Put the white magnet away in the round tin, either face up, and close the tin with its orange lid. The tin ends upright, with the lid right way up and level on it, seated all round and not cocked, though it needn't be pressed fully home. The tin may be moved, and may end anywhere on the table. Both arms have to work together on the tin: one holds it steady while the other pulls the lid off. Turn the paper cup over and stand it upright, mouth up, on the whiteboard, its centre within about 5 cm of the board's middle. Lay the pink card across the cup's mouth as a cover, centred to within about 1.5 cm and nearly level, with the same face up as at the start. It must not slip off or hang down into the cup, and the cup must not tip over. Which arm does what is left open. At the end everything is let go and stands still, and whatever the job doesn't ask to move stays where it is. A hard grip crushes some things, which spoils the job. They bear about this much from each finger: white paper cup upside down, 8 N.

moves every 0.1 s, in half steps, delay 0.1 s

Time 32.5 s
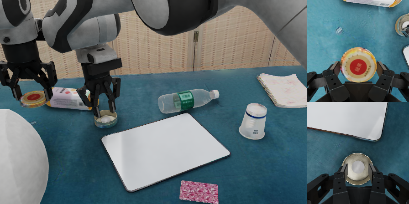C532 R464621427514597481421499439040e518513348 L422597407501600500600499496070e440467312

R504498500
hold
hold
hold
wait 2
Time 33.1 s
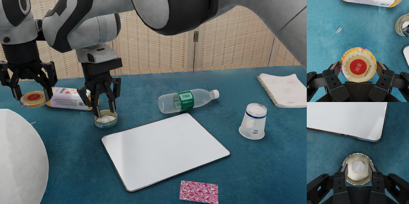C532 R464621427514597481421499439040e518513349 L422597407501600500600499496070e440467312

hold
hold
R502462500
R504424498
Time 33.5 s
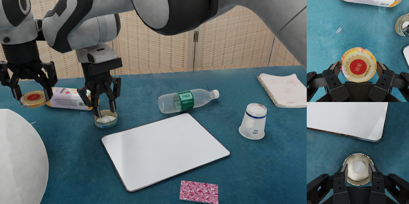C532 R464621427515597481421500439040e519512348 L422597407501600500600499496070e440467312

R549406493502506500500
R596398487506512503500
R647416474508516505500
R683440462507520507500
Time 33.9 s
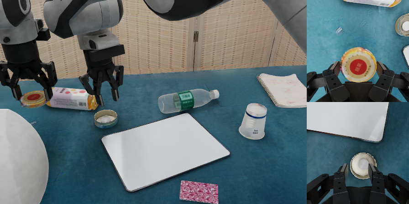C532 R469610430515597483419502441040e522506347 L422597407501600500600499496070e440467312

R700458447509520509500
R703470438509520509500
R699472433509518511500 L528510505
R694472431509516511500 L555518509
